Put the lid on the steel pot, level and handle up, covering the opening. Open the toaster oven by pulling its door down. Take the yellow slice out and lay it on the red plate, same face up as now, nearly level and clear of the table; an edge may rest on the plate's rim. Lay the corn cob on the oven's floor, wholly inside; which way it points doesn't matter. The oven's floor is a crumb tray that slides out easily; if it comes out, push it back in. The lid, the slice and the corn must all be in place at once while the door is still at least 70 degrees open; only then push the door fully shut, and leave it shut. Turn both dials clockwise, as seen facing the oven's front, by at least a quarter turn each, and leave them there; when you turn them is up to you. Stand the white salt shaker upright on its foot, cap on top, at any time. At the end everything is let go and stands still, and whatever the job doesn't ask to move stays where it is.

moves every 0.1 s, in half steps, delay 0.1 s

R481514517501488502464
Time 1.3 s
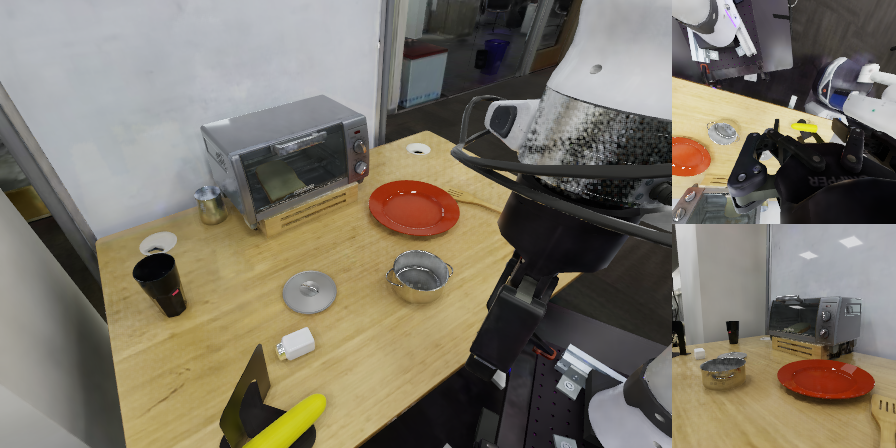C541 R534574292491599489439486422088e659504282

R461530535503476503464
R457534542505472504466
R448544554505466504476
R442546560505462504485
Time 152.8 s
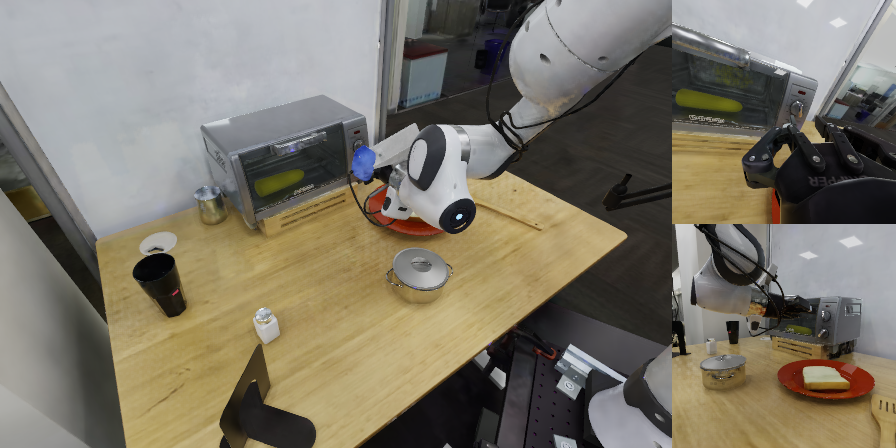C541 R520606445466517593586466538040e587505327

R482504534499496510500
R469504537499496510500
R470506539498496508500
R477504531498496508500
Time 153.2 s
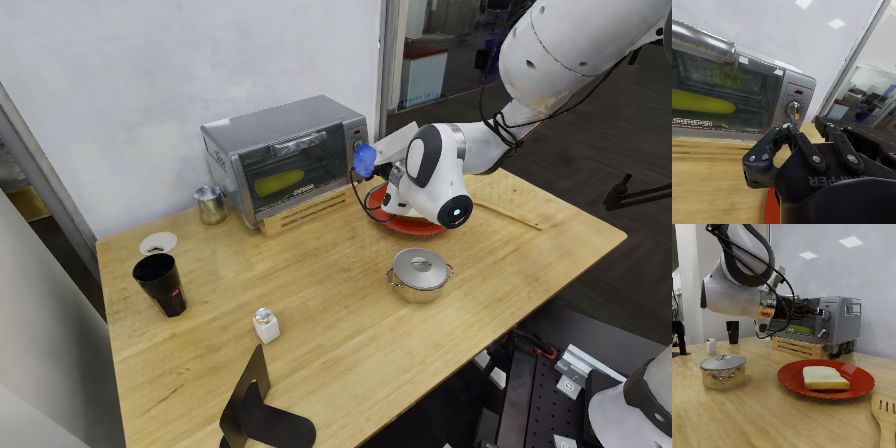C541 R520608451466516593586466537040e585507330

R482504528498496508500
R485502525498498508500
R485500523498498508500
R487498515498498508500
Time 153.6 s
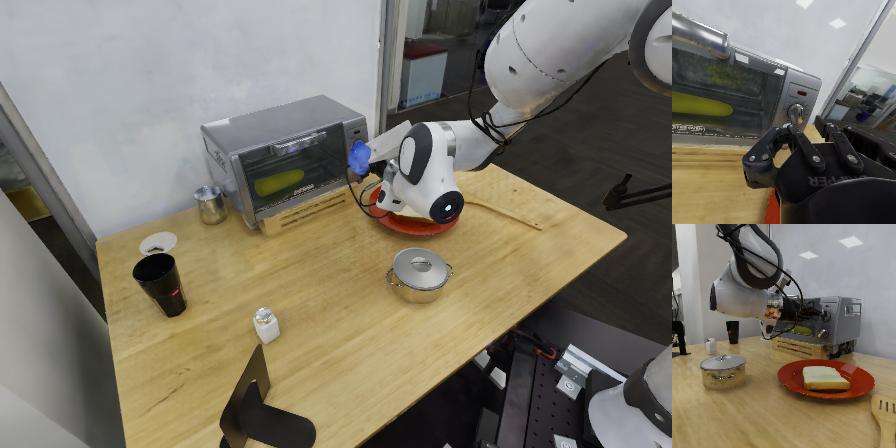C541 R518609456466516593586466538040e582510333

R490498514498498508500
R490498514497498510500
R489498516497498510500
R489498516498498508500
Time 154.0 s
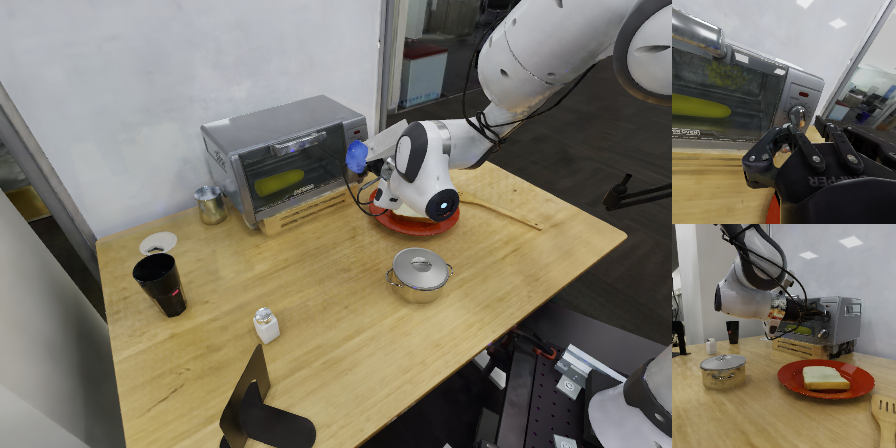C541 R517609458466516593586466537040e580512334

R490498512498496508500
R492496506498496508500
R495496505498498508500
R495494505498498508500
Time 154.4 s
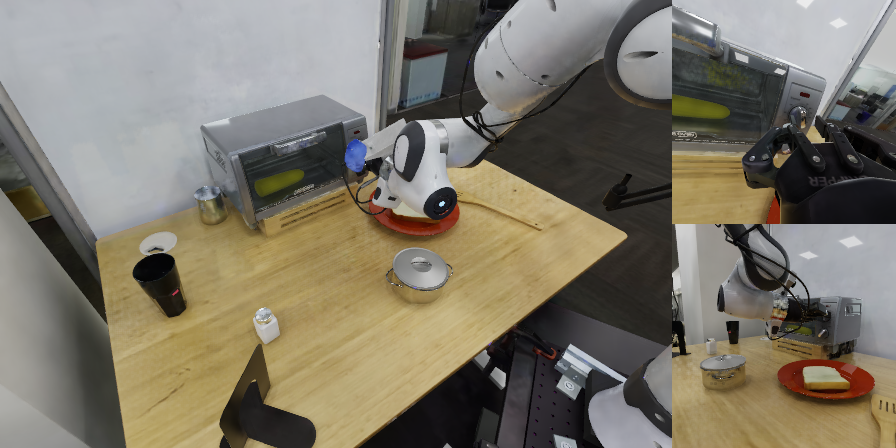C541 R516610459466516593586466538040e580513335

R495494505498498508500
R495494505498498508500
R495494505498498508500
R496494505498498508500
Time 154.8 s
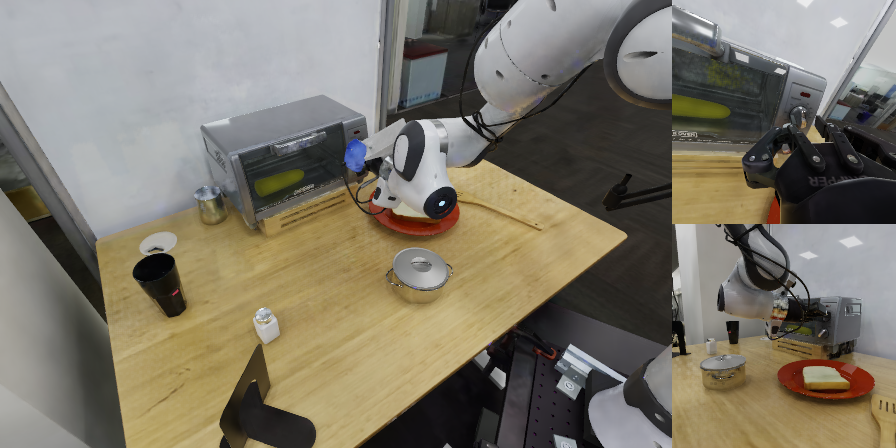C541 R516610459466517592586466538040e580513335

R494492500498498508460
R491488495500498508460
R493488496500498508462
R498486499500500508472
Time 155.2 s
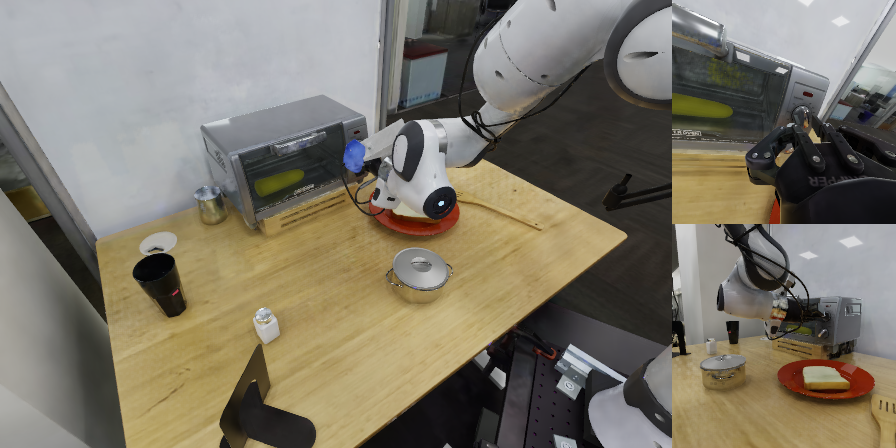C541 R515610459465517592586466539024e580513335

R499486502500500508481
R499486502500500508484
R499486502491504531484
R499486502483508553484
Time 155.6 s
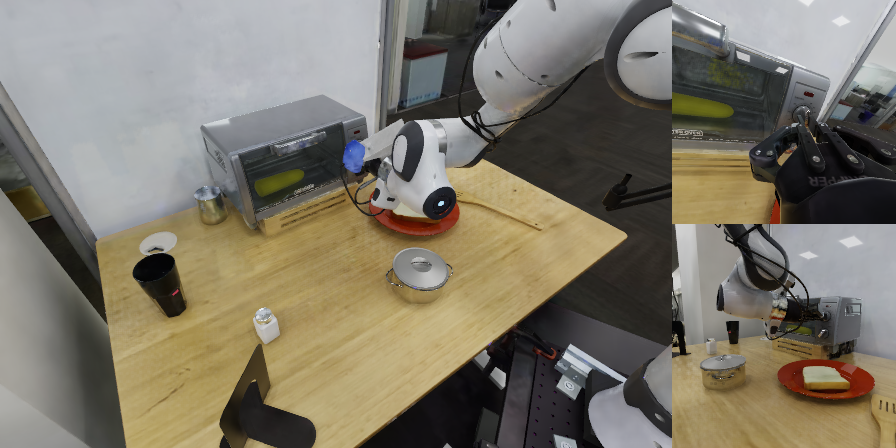C541 R515610458465517592586467539016e580513335

R499486502473514582490
R501486502466516600490
R501486502459520615490
R503486503458520621490
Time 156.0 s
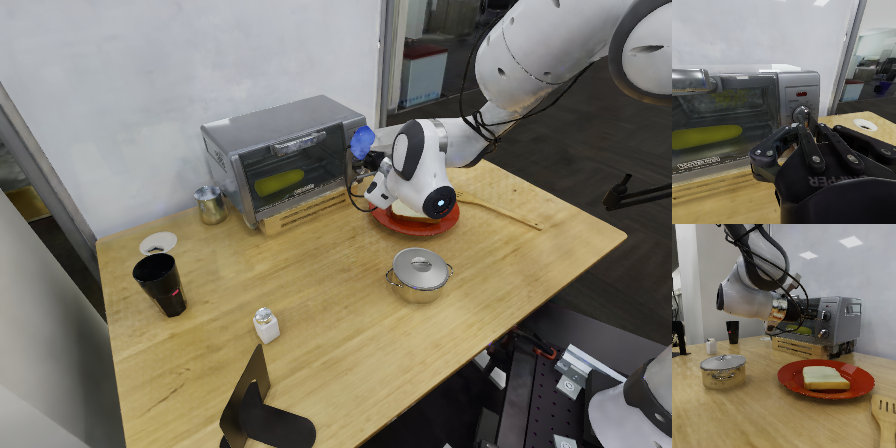C541 R515610458465518592594505535016e581512336

R503486505457522625490
R505486505458522627490
R505486505458522627490
R507488506458522627490
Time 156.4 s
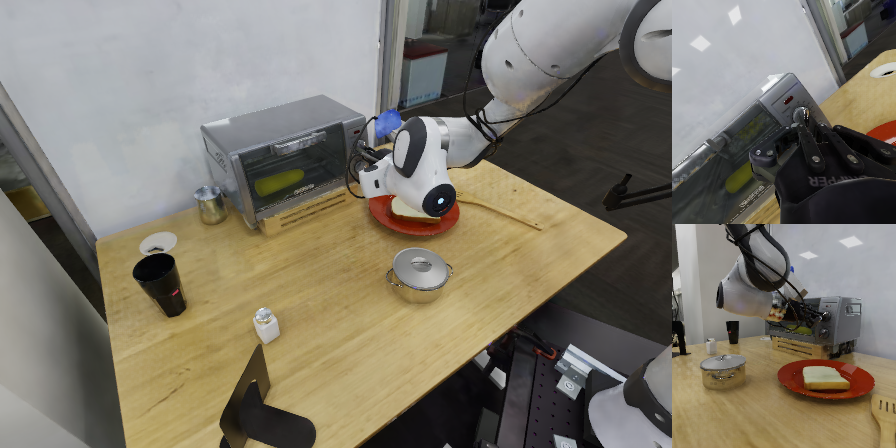C541 R514610458465519592576563516015e584512338

R507488506460520622490
R509490505462520614490
R509490505469516597490
R509492505475514582490
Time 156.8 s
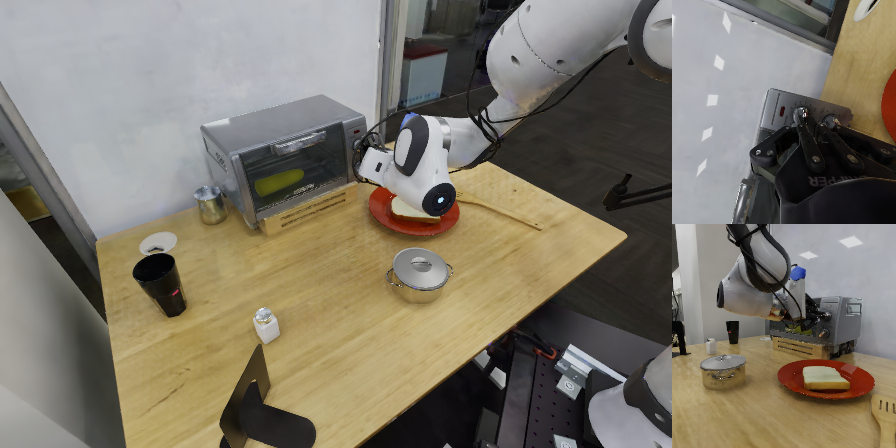C541 R514609458465519592530595492014e586511340

R509492505486510556490
R509494505494506536490
R510494503498504520490
R510494503500502515490
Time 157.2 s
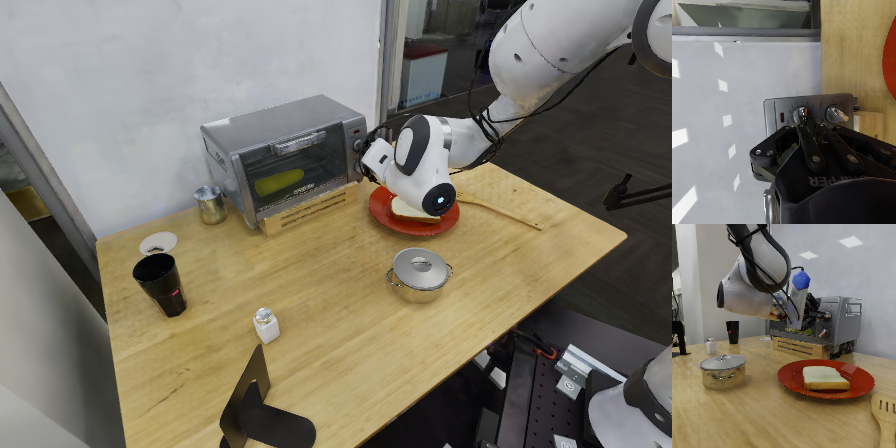C541 R514609458465518592505598482014e587511340

R510494503501502511490
R510494503502500509490
R510494503502500509490
R510494503502500509490
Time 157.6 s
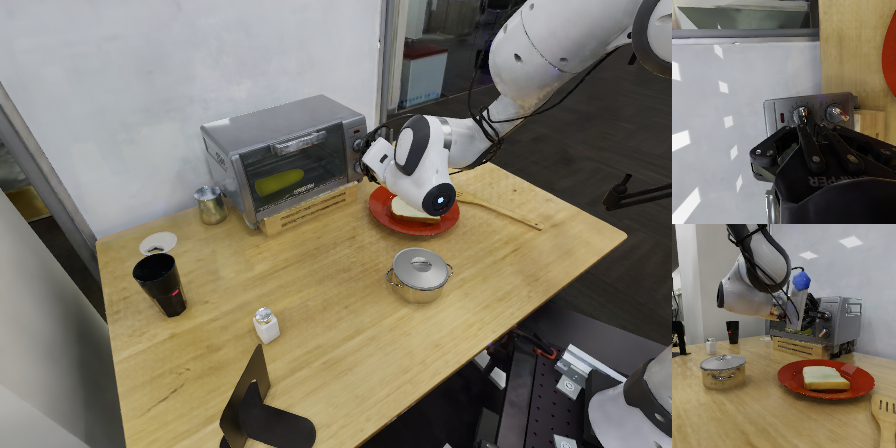C541 R514609458465518592503598482014e588511340

R510494503502500509520
R510494503502500509520
R510494503502500509520
R506494502504500509512
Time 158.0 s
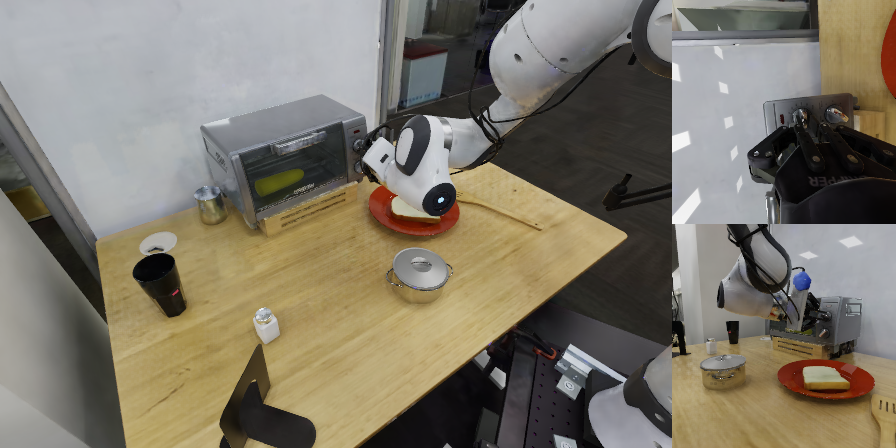C541 R514609459465518592502598481026e588511341

R499492496504498507500
R496494493
R496496491
R496496491
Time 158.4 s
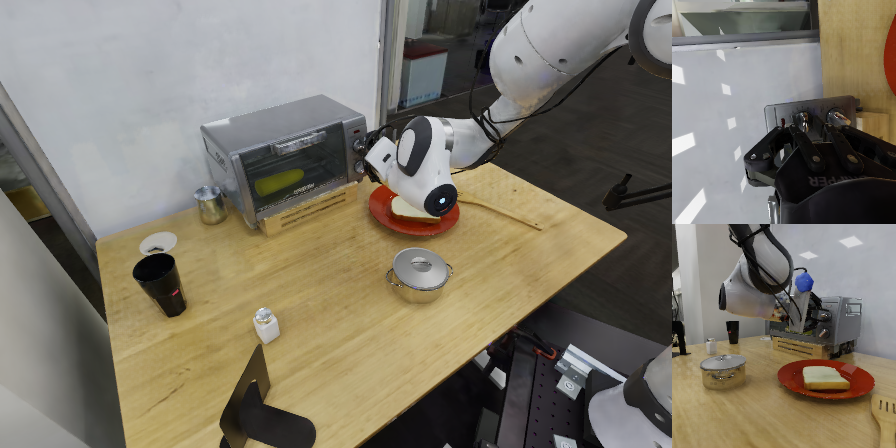C541 R515609460465517592500598482034e588511341

R498494491
R499494489
R499494489
R499494489
R505492474
R510490457
R515490448503498497500
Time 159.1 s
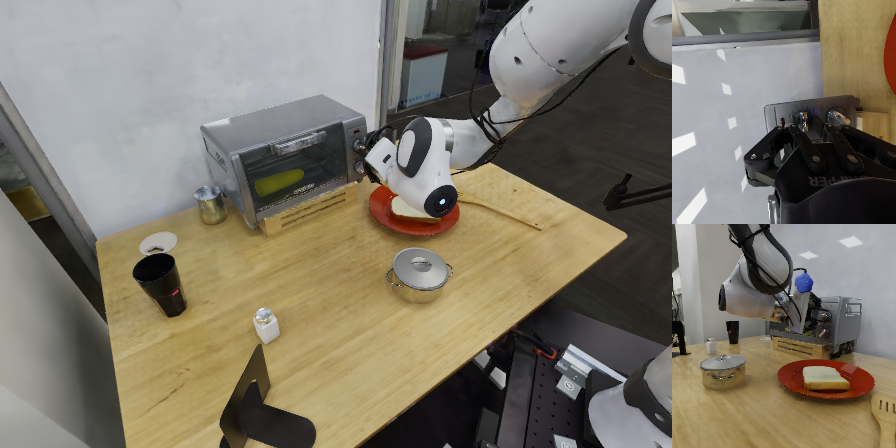C541 R515609459465516592500598483034e588511341

R518484443504498493500
R518488451508496477500
R515496461515492463500
R514504471519490453500
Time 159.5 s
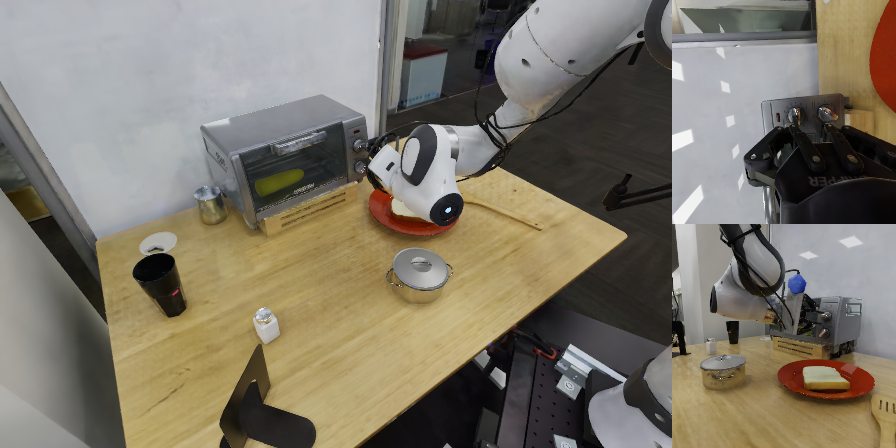C541 R516611454464517592505599484034e589510339

R512508479520490450500
R511512482521490448500
R506514485523488446500
R504518487524488444500
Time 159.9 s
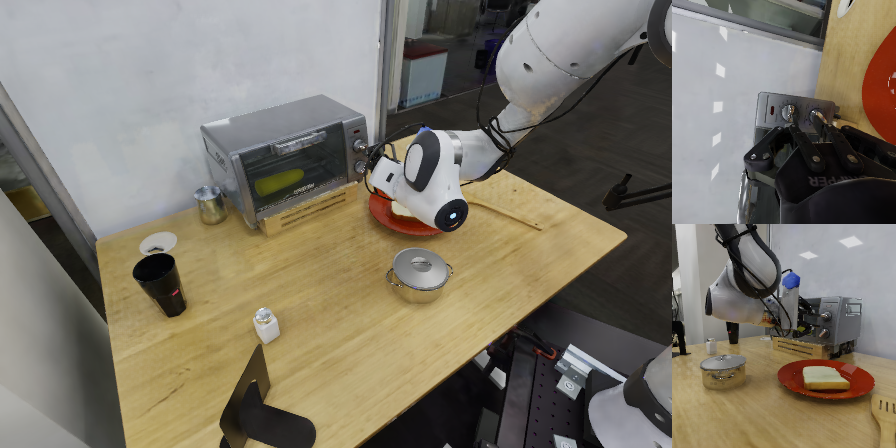C541 R518614452464518591528596492034e588510338

R504522487522488444500
R503526488522488444500
R503524488521488446500
R503524490523488446500
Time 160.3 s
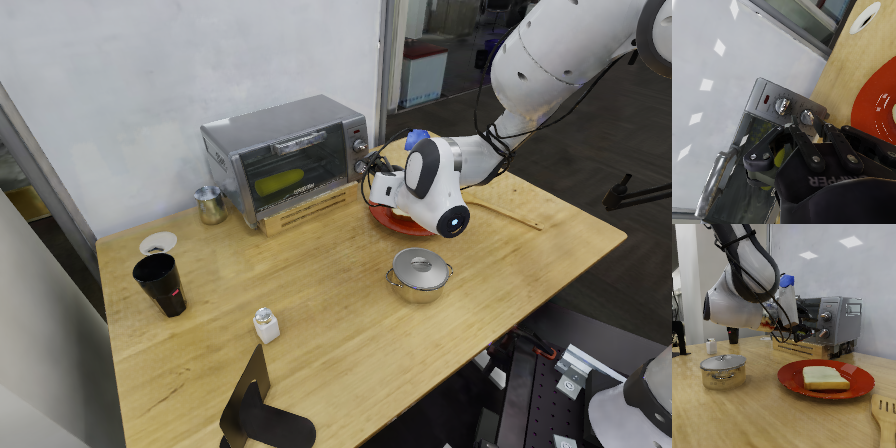C541 R519618450463519591552585503034e586511338

R503524490523488446500
R502522492521488448500
R501522496520490450500
R495514511517492463500
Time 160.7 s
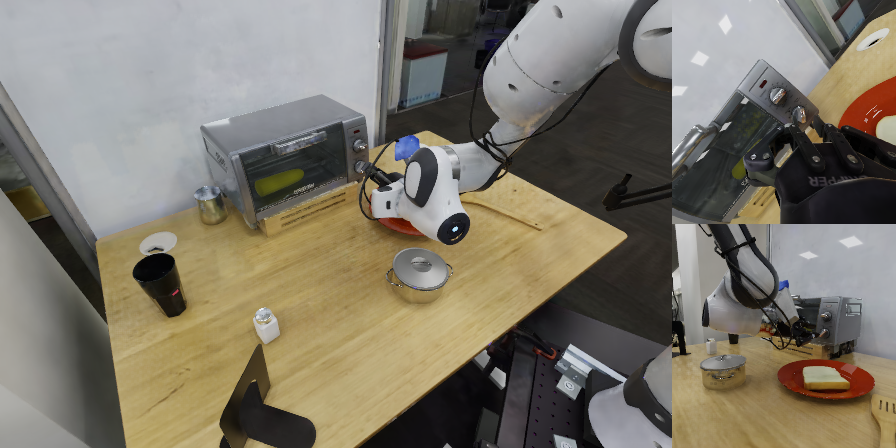C541 R519622450463520591569571513034e584512339

R488508521511494476500
R485502523508496486500
R484502529505498491500e473518501
R482502526504498493500e473520501
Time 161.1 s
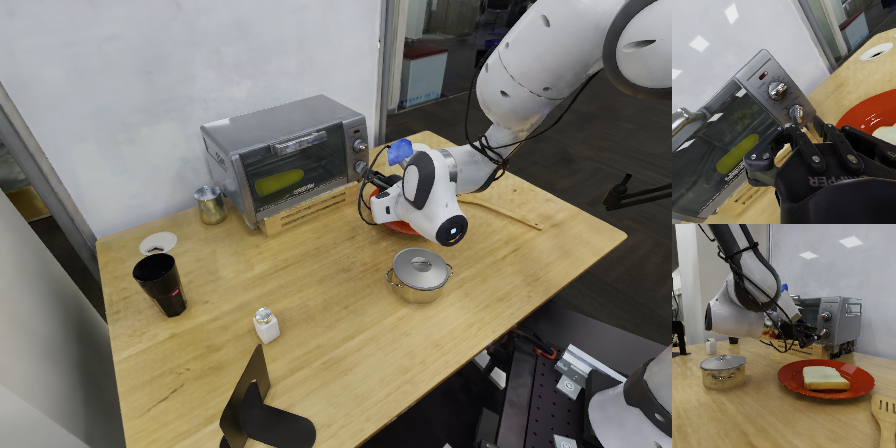C541 R519624451463519591578560519034e582514340

R480504526502498494500
R483504518
R484504518
R484504518
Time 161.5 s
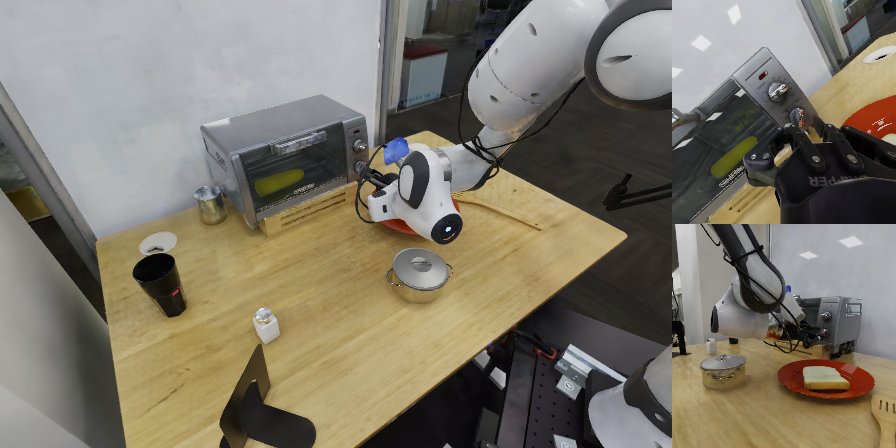C541 R518625455463518591578559520034e579516341

R484502518
R484504518
R487502515
R491502510
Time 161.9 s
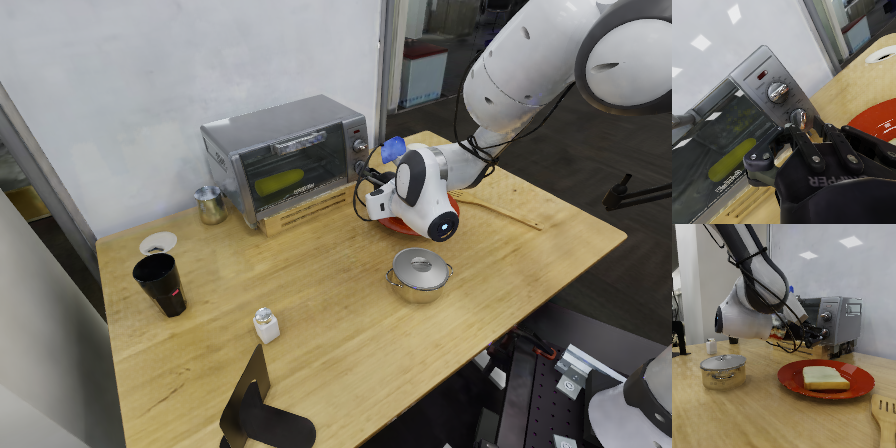C541 R517625457463518591579558520034e579518341

R492502506
R493500504
R493500504
R493500502
R495500503
R495500503
R495500503
R495498503
R495498503
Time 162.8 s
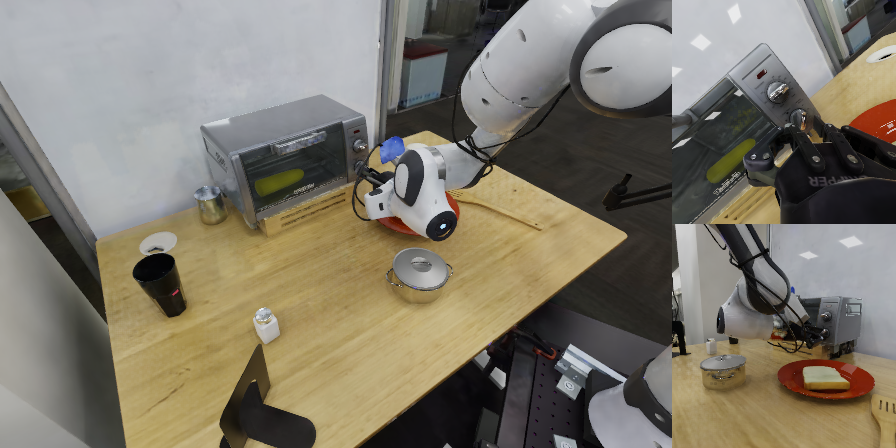C541 R517625458463518591579558520034e578518342

R493498502
R494498500
R494500500
R494500500
R494500500
R494500500
R494498500
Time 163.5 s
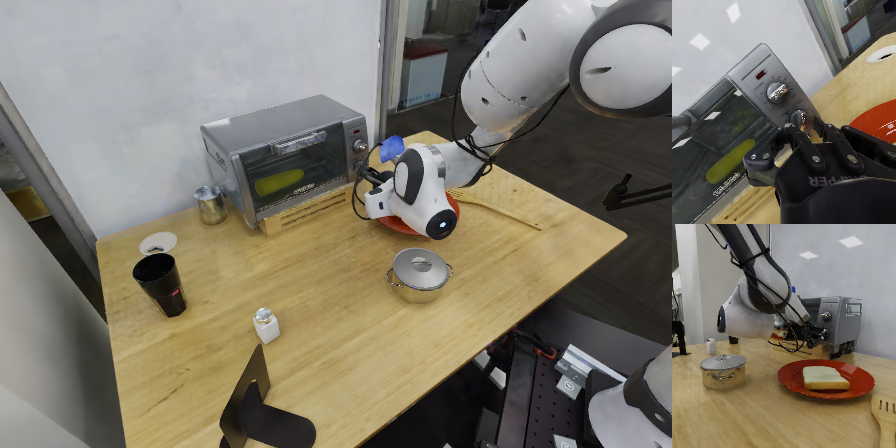C541 R517625458463519591579558520034e578518342

R494498498
R496498499
hold
hold
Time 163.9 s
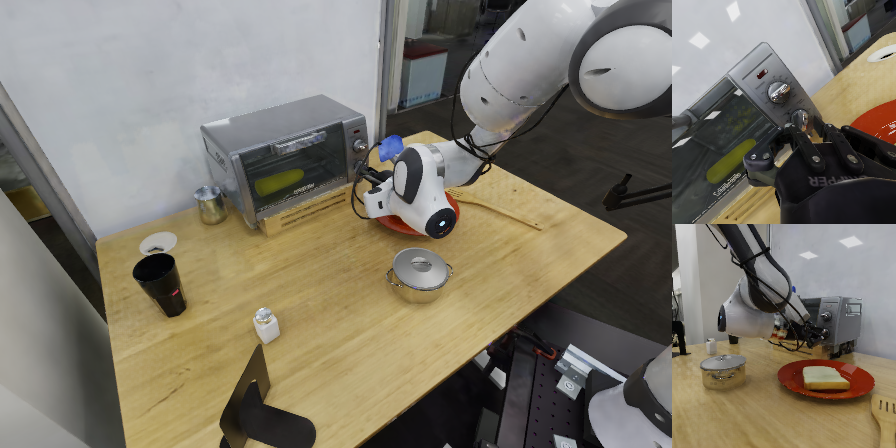C541 R516625458463519591579558520034e578518342

hold
R498498499500500500466
R498496499500500500466
R498496499500500500468
R502496501500502500477
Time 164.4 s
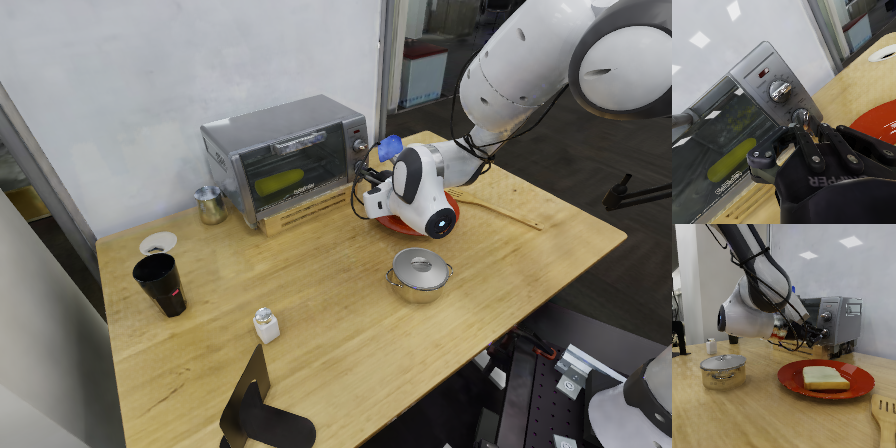C541 R515625458462519591579558520019e578518341

R505498504500502500484
R505498504500502500484
R505498504488508528484
R505498504476514558490
R505498504461522593490
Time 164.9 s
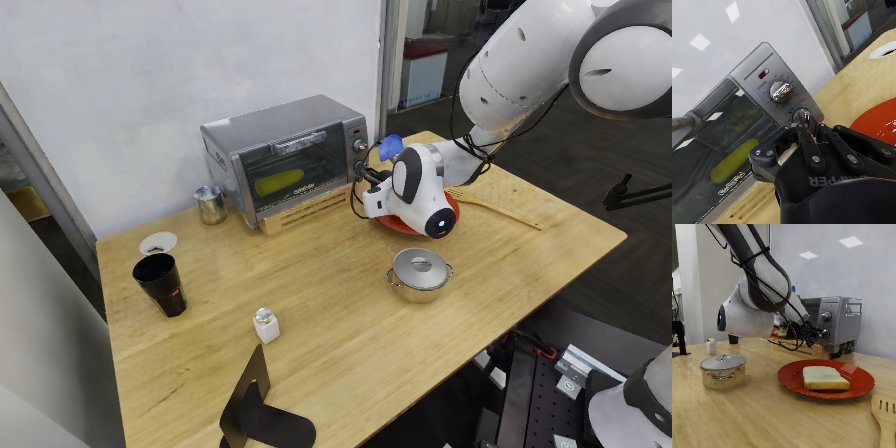C541 R515625457462519591576563518016e578518342

R505498504453526616490
R505498504448528627490
R505500504448530633490
R505500505457528608490
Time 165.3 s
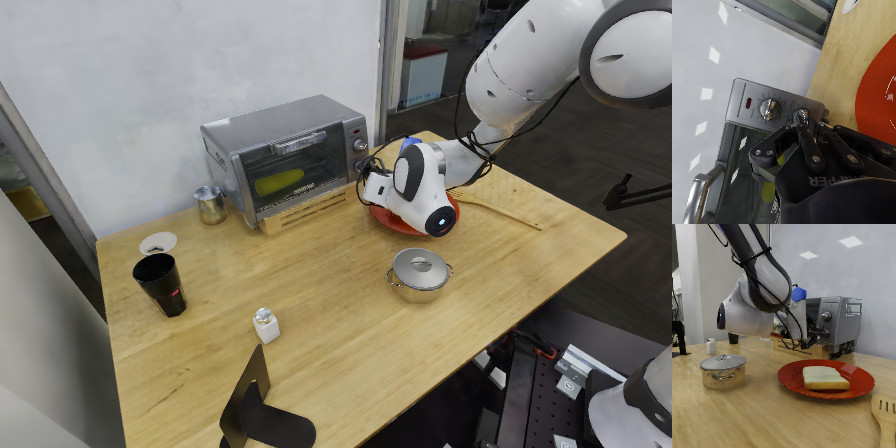C541 R515625457463520591539592495015e581517343

R505500505469526583490
R505500505474524563490
R505500504476524556490
R505500505477526552490e501502502
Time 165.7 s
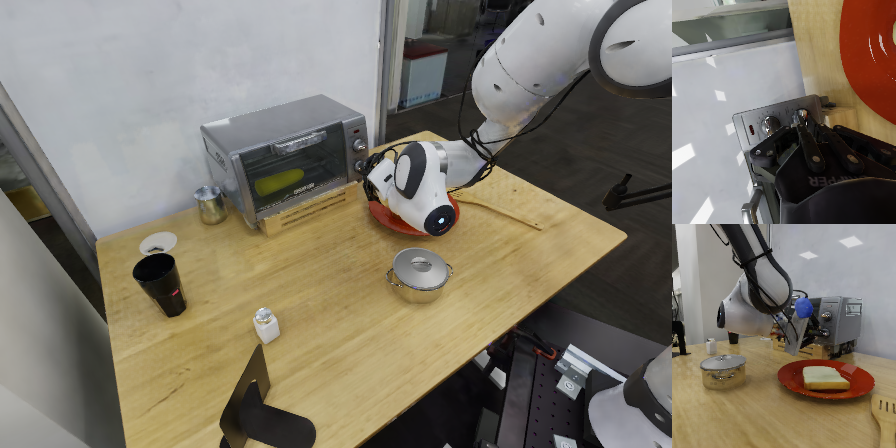C541 R515625457464522591488595473015e584517346

R507502506478526548490e501500502
R507502506476526547490
R507502506476524547490
R507502506474524547490
